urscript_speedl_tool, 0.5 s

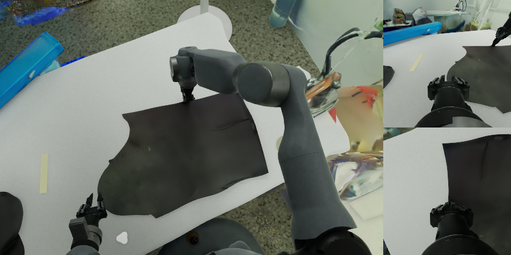R -22 1147 481, -5 100 -2, 21 -1 -98, 9. L -329 1111 120, -14 70 70, 98 0 20, 25. Camera 1159, 0 95 31, 100 0 0

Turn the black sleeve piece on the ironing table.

speedl(in_tool([0.045, -0.012, -0.012, 0.02, -0.01, 0.28]), a=5) # right
rq_move(255) # right
speedl(in_tool([-0.034, 0.079, -0.068, -0.39, 0.13, 0.30]), a=5) # left
rq_move(177) # left
